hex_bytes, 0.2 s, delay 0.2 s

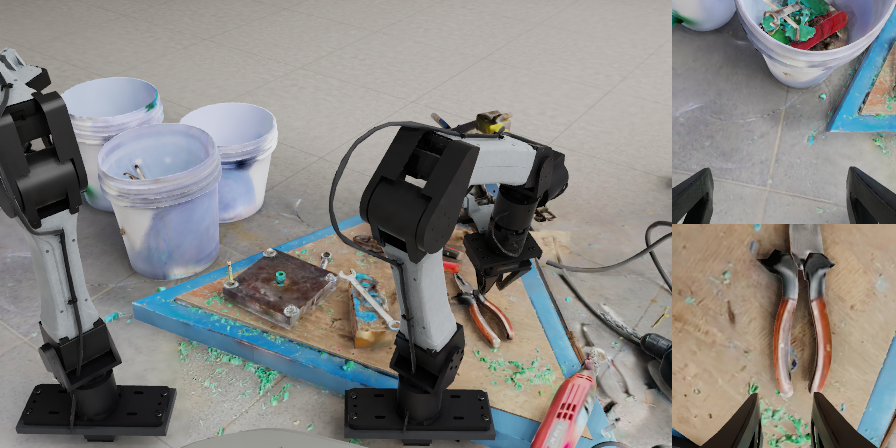R 241 735 922, -7 98 17, 95 1 31, 28. L -467 543 1016, 25 83 49, 90 -1 -44, 73. Camera 835, 0 56 83, 100 0 0

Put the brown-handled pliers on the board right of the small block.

done
